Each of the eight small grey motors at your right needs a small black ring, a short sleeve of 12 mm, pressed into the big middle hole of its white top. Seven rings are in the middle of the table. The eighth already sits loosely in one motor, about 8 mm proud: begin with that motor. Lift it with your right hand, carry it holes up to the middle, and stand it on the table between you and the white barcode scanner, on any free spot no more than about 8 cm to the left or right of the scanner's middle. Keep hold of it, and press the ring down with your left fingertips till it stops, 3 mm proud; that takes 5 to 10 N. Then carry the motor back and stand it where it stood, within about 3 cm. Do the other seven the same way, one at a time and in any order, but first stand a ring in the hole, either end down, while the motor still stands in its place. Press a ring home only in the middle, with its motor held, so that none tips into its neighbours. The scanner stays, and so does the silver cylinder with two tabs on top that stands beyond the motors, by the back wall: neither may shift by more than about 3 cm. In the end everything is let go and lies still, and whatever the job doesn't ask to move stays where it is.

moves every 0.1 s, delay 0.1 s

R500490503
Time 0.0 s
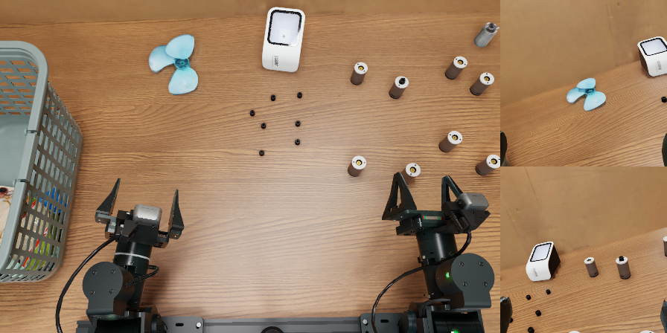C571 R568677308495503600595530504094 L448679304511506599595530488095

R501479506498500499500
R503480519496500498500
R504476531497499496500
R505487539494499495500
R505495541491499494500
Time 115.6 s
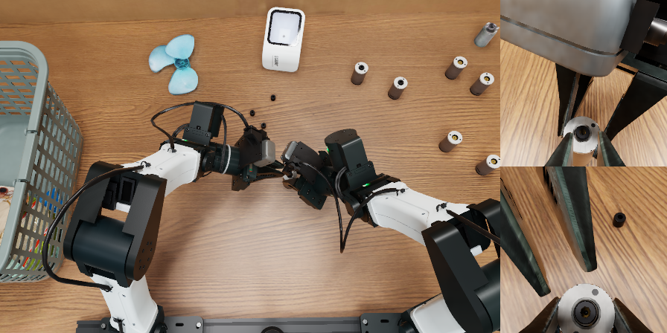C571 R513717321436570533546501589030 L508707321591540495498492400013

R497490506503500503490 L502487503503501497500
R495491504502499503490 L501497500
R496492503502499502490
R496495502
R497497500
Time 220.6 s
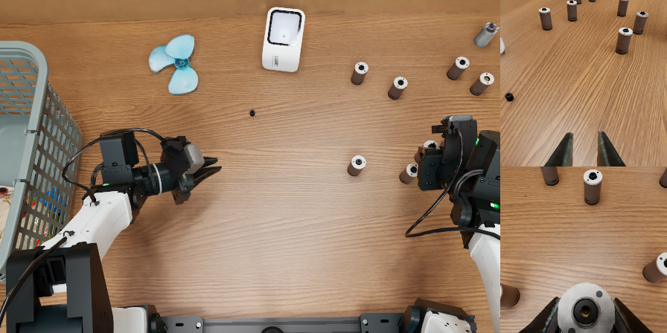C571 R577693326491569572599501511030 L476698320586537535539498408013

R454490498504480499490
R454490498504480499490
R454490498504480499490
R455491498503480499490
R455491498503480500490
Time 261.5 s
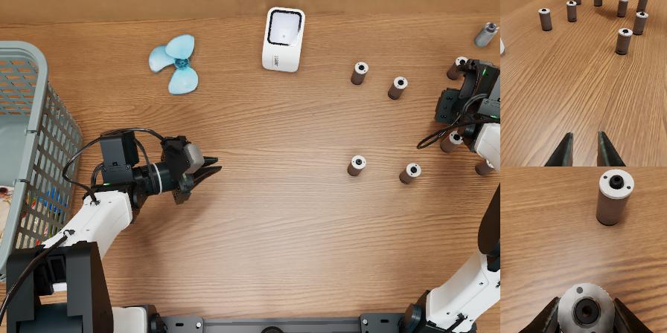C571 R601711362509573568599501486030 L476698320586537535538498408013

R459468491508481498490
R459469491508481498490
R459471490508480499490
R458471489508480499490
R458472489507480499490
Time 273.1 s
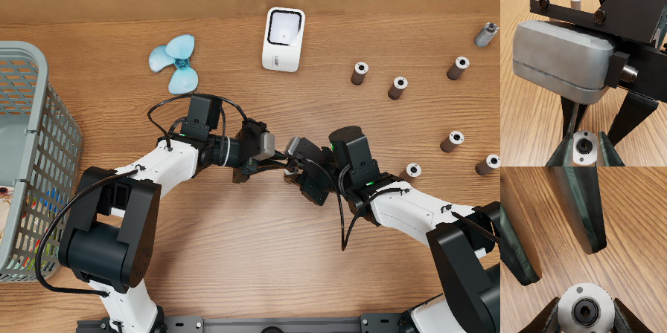C571 R514715323435567536547499588030 L509702323593537496497497400013

hold
hold
R504491502500502500490 L487499500
R508482503500504500490 L475496501
R518477509500507500490 L466491504503496499500
R528478517501510500490 L466486506508493497500
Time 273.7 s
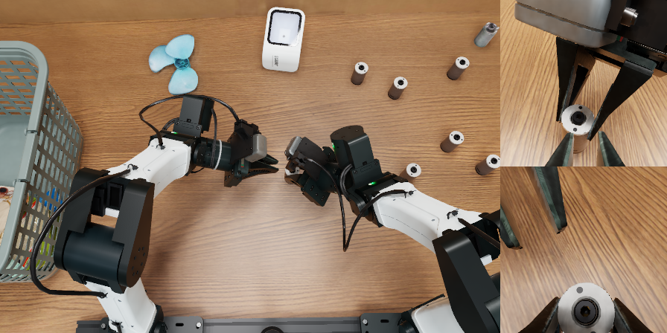C571 R515711323435567536548499588030 L503703322592539496500490400013

R536485520500513500490 L467486501507488497540
R538492518499513500490 L466494493502485497540
R538495518499513500490 L472501490497486498540
R538496518499513500490 L477504491493487498540
R538496518499514500490 L483505493493489499531
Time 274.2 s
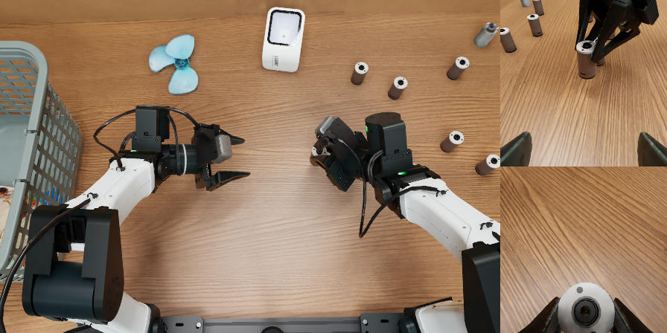C571 R529706331442566548563498578030 L489697323592536517517503401073

R538496518499514500490 L484506494493490499511
R539497518498515500490 L485506495494490500500
R540498518498516500490 L485507495495490500500
R540500518498516500490 L485507495495491500500
R541503518498517499490 L484507495495491499500
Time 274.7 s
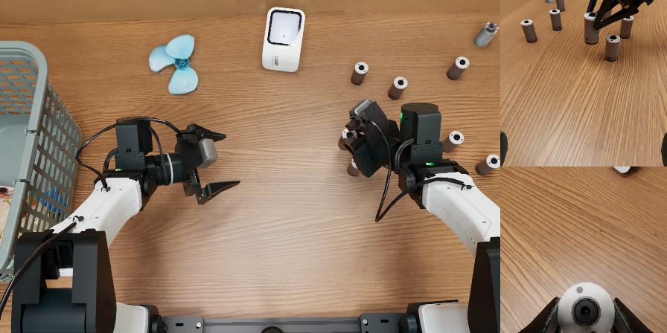C571 R545703339452565558576499565030 L482696322589536528529502404094

R542505519497518499490 L484507495496492499500
R543508519497519499490 L485507495496493499500
R543510520496519499490 L491507495496495500500
R544511519496519499490 L496507496496497500500
R544511519496519500490 L499508496496498499500
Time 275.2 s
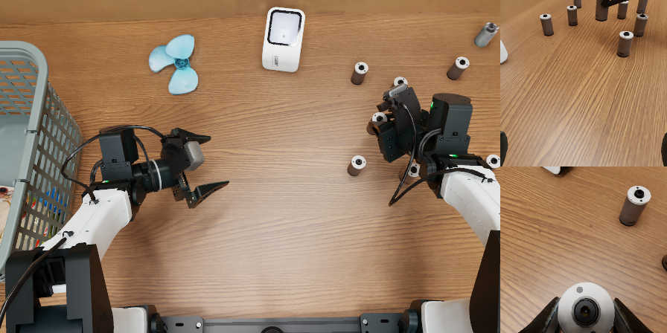C571 R560701346465565568588498547030 L476696321586536536537502407094

R545511519496520500490 L499509496495499499500
R545511519496520500490 L499509496495499499500
R545511518496520500490 L500508496496499499500
R545510518496520500490 L500508496496499499500
R546511518496520499490 L500506498497499499500
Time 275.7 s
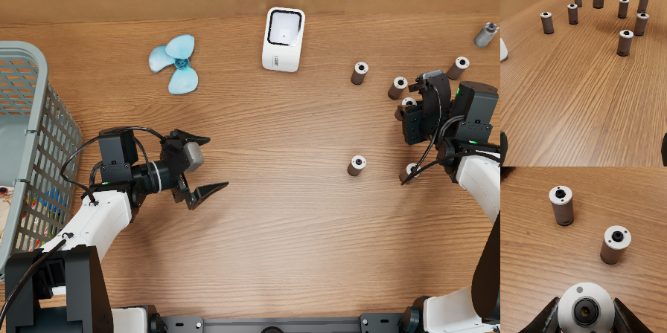C571 R576701354480565574596499527030 L476696321586537536538500408094

R546511518496520499490 L500503500
R546512517496521500490 L500503500
R547513516496521500490 L500503500
R547514516496520500490 L500503500
R548515516496520500490 L500502500
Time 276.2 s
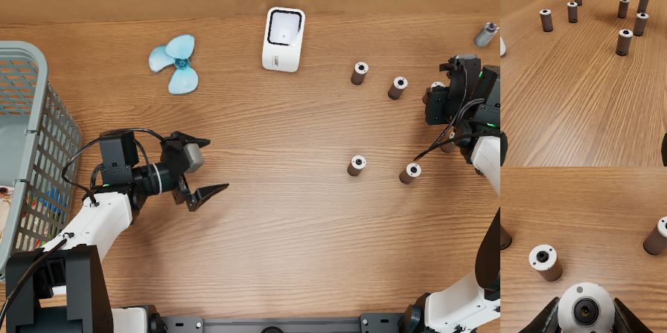C571 R591700363496564576600500505030 L476697320586536536539498408094

R547515515495520500490
R547517514495519500490
R547518513495519500490
R547520512495519501490
R547522512495518501490
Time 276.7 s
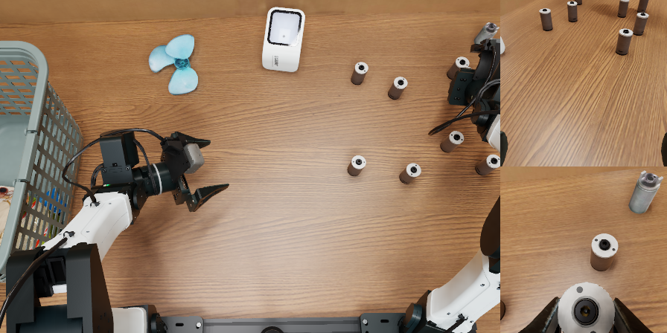C571 R607700371511565576599500485030 L476697320586537536539498408094

R542524510496516500490
R538526508496515500490
R530527505495513500490
R525526504496511500490
R520527500496510500490
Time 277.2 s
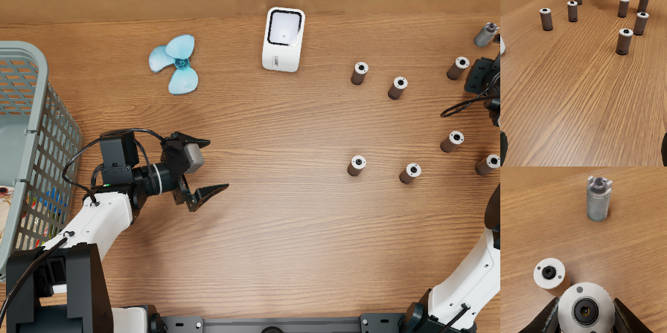C571 R620704377521565573596501471030 L476697320586537536539498408094

R517530499496509500490
R514530498496508500490
R512529497496506500490
R510527496496505499490
R510523496496505499490
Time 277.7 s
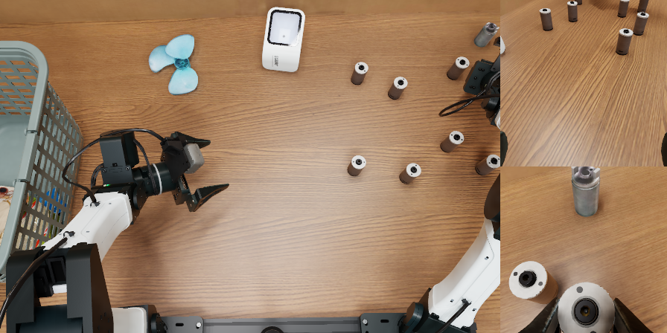C571 R622709378524566572594502467030 L476697320586537536539498408094

R509524494496505499490
R508526494496505500490
R508529493495504500490
R507532491494504500490
R507531491494504500490
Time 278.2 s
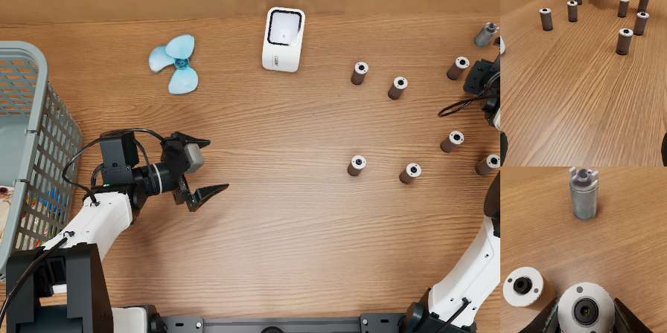C571 R623710379525564572594501466030 L476697320586537536539498408094

R506527491494504500490
R506525490494504500490
R506525491495504500490
R506525491495504500490
R506525490494504500490
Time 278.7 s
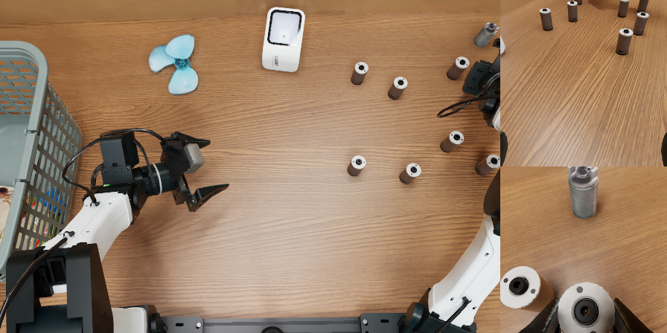C571 R623711380525564573594501466030 L476697320586537536539498408094

R505524489494504501490
R503516492496503500490
R501509494497502500490
R499506496
R499504498
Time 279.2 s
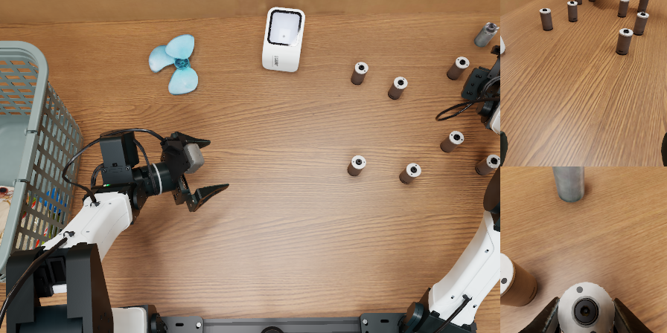C571 R625717378528567569593499463030 L476697320586537536539498408094

R498503498
R498502499
R498501500
hold
hold
R499500500500499501525
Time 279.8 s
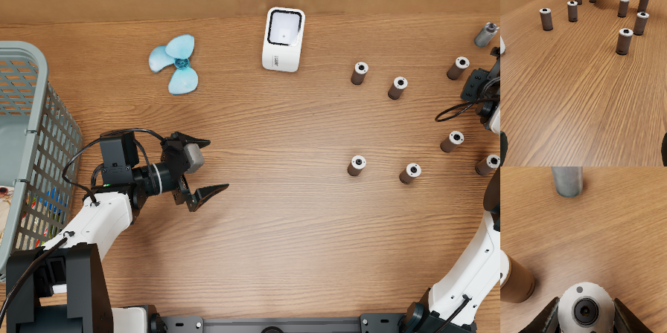C571 R625717377528567568593499462030 L476697320586537536539498408094

R499500500500499501525
R499500501500499501515
hold
hold
hold
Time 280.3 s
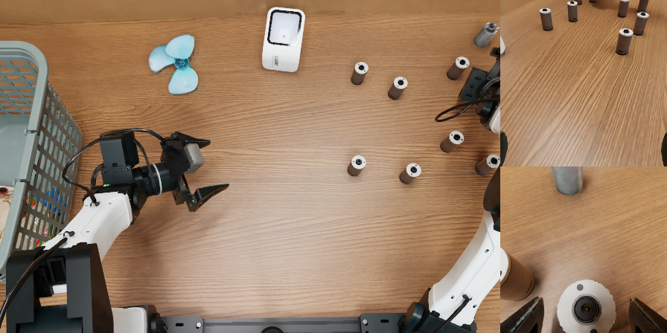C571 R625718377528568568593499462053 L476697320586537536539498408094

R500485501
R500472500
R500454501503500499540
R502433505507500497540
R503425506510500495519
R503430505511500495500
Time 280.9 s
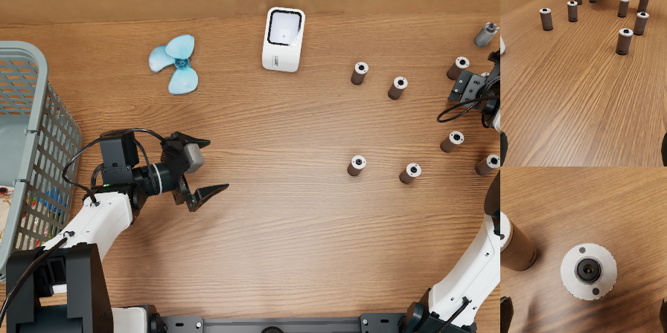C571 R623716372525574562593500463093 L476697320586537536539498408094

R501446501509500496500
R499460496506500497500
R497468491504500498500
R495473487503500498500
R495474486503500498500
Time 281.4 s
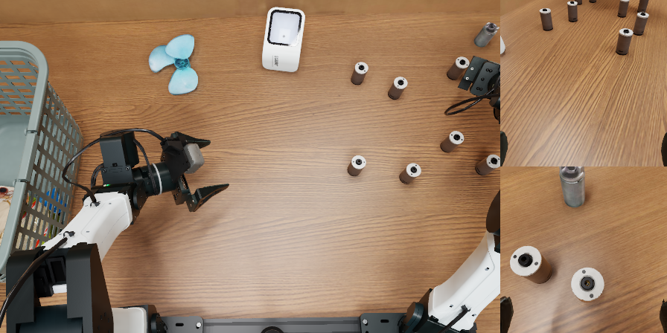C571 R622703372527570566593500463093 L476697320586537536539498408094

R495475486503500498500
R495475486503500498500
R495475486503500498500
R497478490503500498500
R498481494503500498500
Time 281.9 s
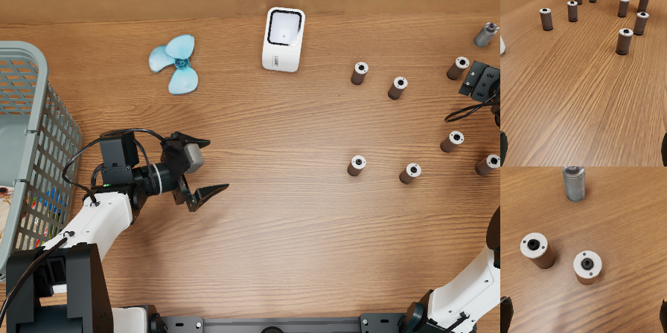C571 R620699367527570566593500463093 L476697320586537536539498408094

R499484497503500498500
R499486497503500499500
R500485497503500499500
R500485498503500499500
R501486499503500498500
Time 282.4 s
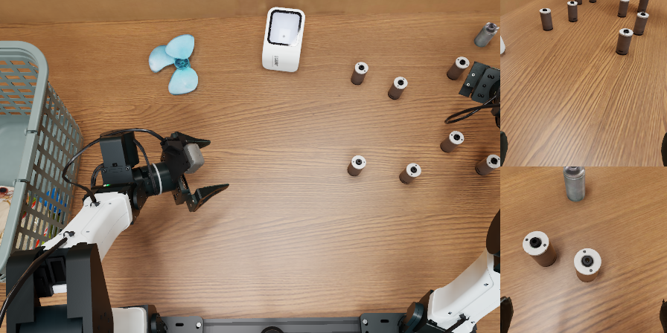C571 R620698366527569567593500463093 L476697320586537536539498408094

R501491499
R500497499
hold
hold
hold
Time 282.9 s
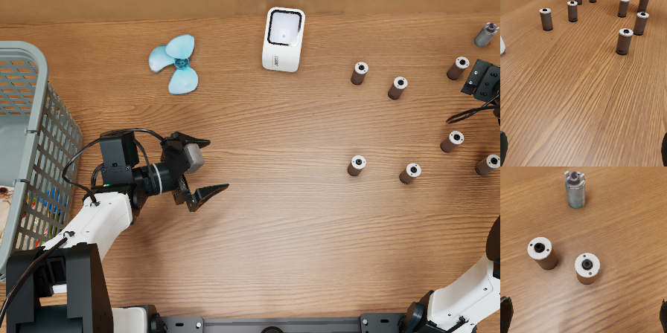C571 R620695365528568568593500463093 L476697320586537536539498408094

hold
hold
hold
hold
hold
hold
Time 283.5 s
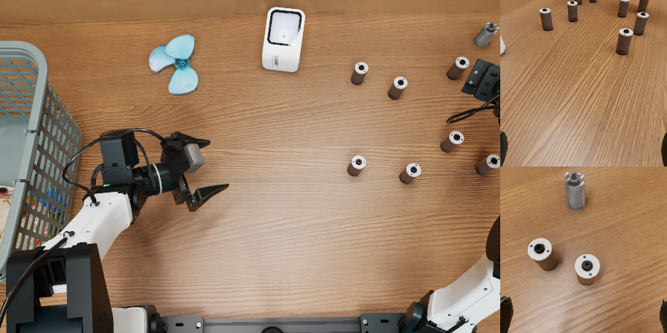C571 R620695365528567568593500463093 L476697320586537536539498408094

hold
hold
hold
hold
hold
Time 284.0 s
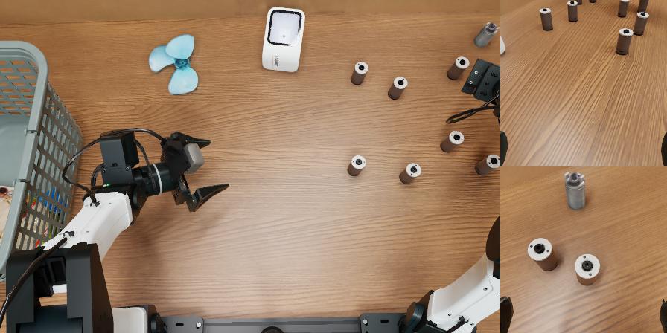C571 R620695365528567568593500463093 L476697320586537536539498408094

done
